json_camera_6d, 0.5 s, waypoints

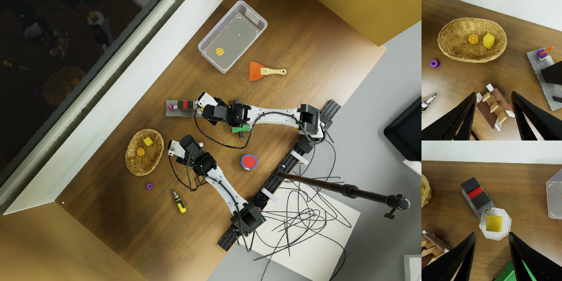R -17 -144 1271, -49 -28 82, 59 -81 7, 49. L -135 43 1266, -55 -14 82, 32 -95 5, 53. Camera 1424, 0 -6 -100
{"right": {"position": [-0.017, -0.144, 1.271], "rotation": [-0.641, -0.519, -0.565, 0.587, -0.806, 0.074], "gripper": 0.049}, "left": {"position": [-0.135, 0.043, 1.266], "rotation": [-0.771, -0.289, -0.568, 0.317, -0.947, 0.052], "gripper": 0.053}}

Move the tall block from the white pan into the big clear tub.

{"right": {"position": [-0.033, -0.158, 1.277], "rotation": [-0.582, -0.573, -0.577, 0.662, -0.746, 0.073], "gripper": 0.050}, "left": {"position": [-0.134, 0.044, 1.274], "rotation": [-0.781, -0.287, -0.555, 0.311, -0.949, 0.054], "gripper": 0.054}}
